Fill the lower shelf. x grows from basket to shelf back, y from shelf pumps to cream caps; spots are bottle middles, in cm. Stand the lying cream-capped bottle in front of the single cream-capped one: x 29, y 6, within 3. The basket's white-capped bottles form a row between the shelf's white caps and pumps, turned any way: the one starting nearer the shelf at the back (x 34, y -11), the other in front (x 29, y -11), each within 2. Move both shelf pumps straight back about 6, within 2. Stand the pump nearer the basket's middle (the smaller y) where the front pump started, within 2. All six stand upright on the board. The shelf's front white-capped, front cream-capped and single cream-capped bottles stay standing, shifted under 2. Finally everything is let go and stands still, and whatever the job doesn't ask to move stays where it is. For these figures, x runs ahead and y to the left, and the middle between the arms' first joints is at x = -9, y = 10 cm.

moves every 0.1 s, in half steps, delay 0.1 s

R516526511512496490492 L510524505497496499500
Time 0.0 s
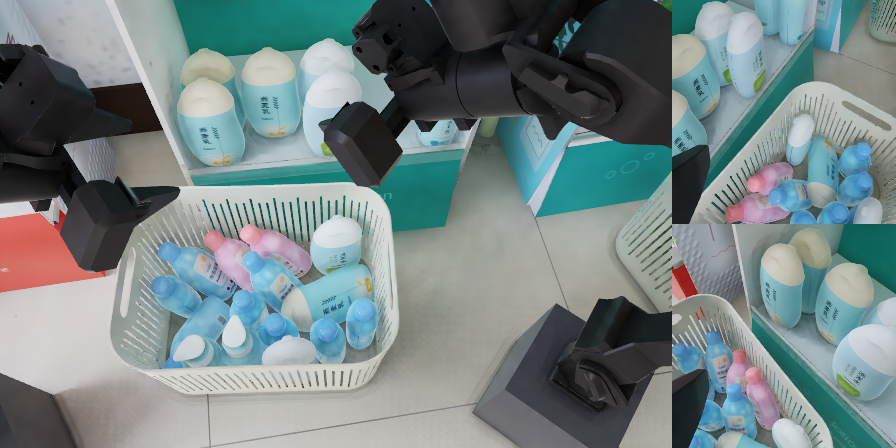C562 R503604342439565545558499581087 L458603322563562547560500420086

R533550522526494481492 L524548511494492499500
R551580534538490466485 L537578517490488499500
R562594541545488459485 L542590521488486500500
R570608545548486450485 L547604522487482499500
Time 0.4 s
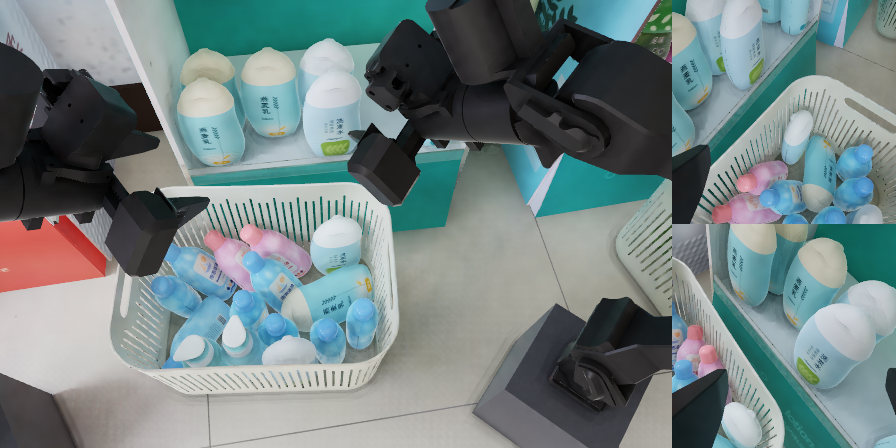C562 R510615346446565554552475582062 L464614325560564547564496423086

R575612547548486445485 L551610524487480499500
R576612548545486440485 L554614525489478498500
R576612548541488438485 L554612525489478498500
R571606544534490438485 L554612525492478498500
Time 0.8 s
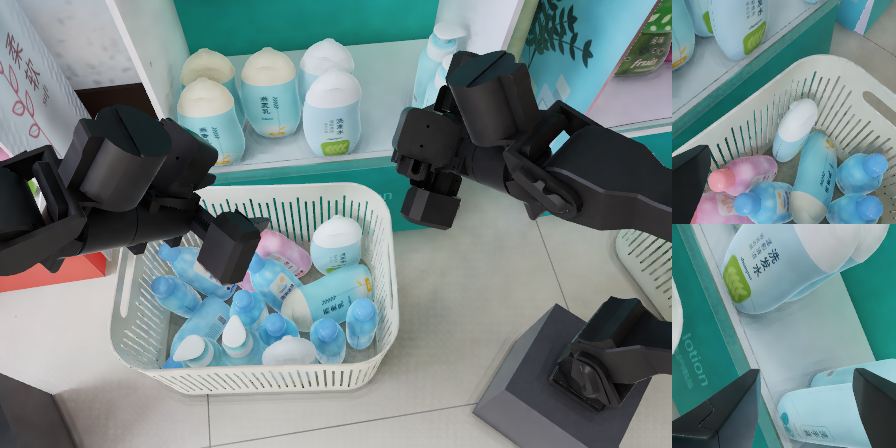C562 R527641357467562571521431570037 L476639330554568550575489435086

R567602540529492441485 L553612527492478498500
R552578533520494454490 L552612529492478498500
R540562524514496462485 L552612526491476497500
R519532514507498481493 L548600526493478497500
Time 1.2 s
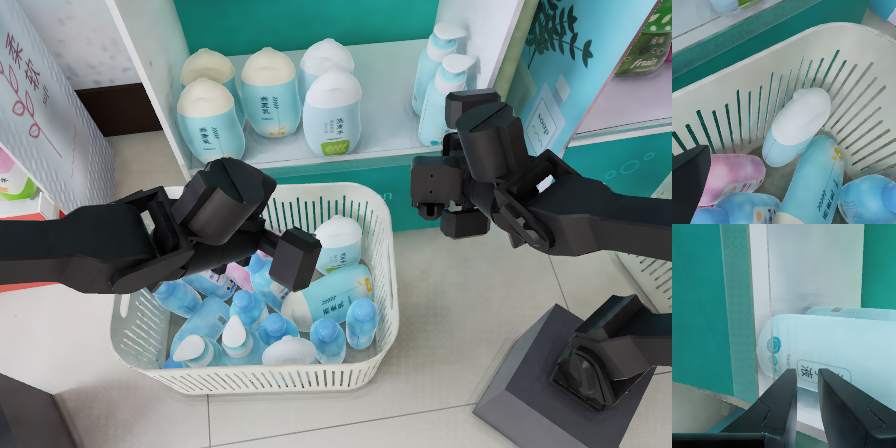C562 R538657363483559579491419558002 L486662335546571553584484448086

R507512503501500494500 L543590527495480496500
L532570524498484497500
L525556520497486499500
L515528512499492498500
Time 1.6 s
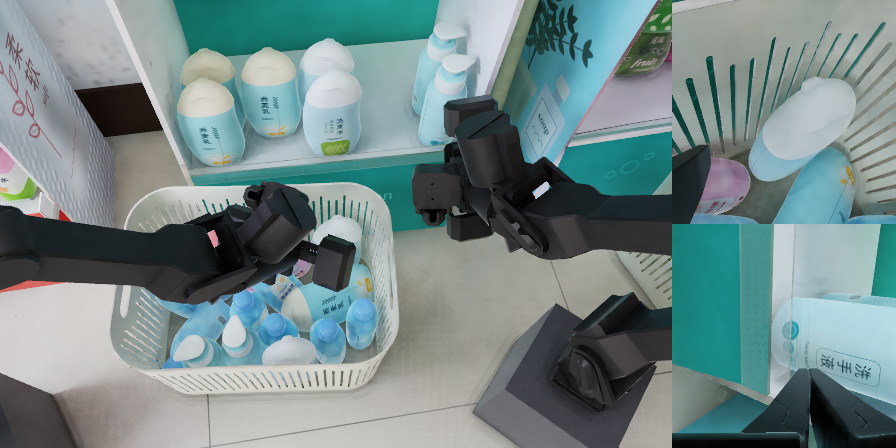C562 R539659364485559579489419558000 L493678339541572556589481459086

L506508506
hold
hold
hold
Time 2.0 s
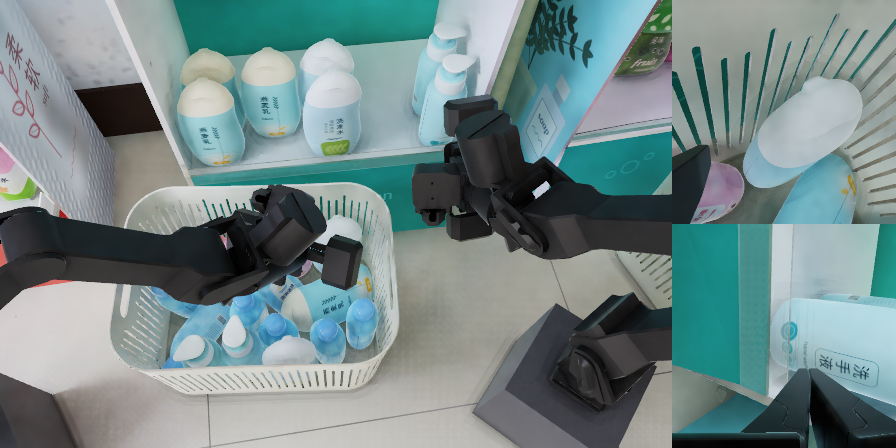C562 R539659364485559579489419558000 L494679340540572557590481460086

R497504521 L507516507500496500500
R494510539502498499500 L517530515498494501500
R493510552 L527544523499492498500
R493512552 L532548527499488498500
R494510547 L524540523499490498500
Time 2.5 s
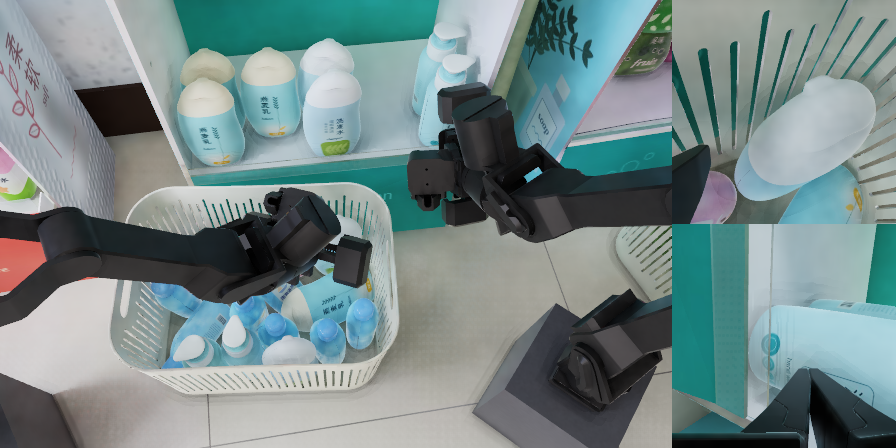C562 R538661373484558580489419557000 L498688344537572558592481465086

R495508541 L516526518501492497500
R496506538 L508512509501496497492
R494506539 L503504505500498500492
R496506538 L501498502500500500485
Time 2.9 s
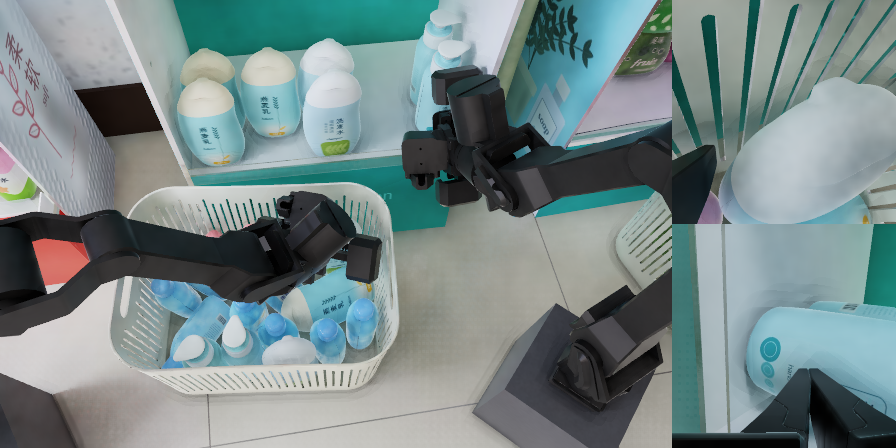C562 R537662381485558580489419557000 L500691346536572560593480469077

R496506538 L501498502500500500485
R495506537 L500502500500500500485
R497506535 L502500499499500498485
R497504521 L500488500500500500485
